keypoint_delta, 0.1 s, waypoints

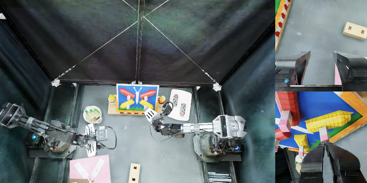R 81 1081 390, -31 63 71, 59 72 -37, 0. L -147 994 189, 54 83 10, 18 0 -98, 41. Camera 1244, 2 90 43, 100 -3 0

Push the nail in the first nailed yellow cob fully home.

R498493489480471517526529486 L501499500502500493501500502
